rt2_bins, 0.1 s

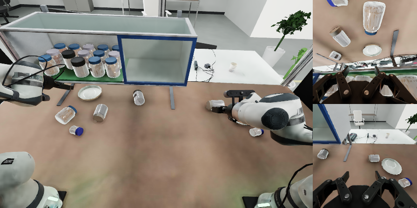R 405 -329 260, 75 -1 -66, 3 -100 4, 88. L 562 572 245, 66 -27 -70, 34 94 -4, 87. Camera -144 34 822, 71 -1 -71, 2 -100 3

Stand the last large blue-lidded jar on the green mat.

0 128 128 128 128 128 128 0 128 130 116 131 137 126 0
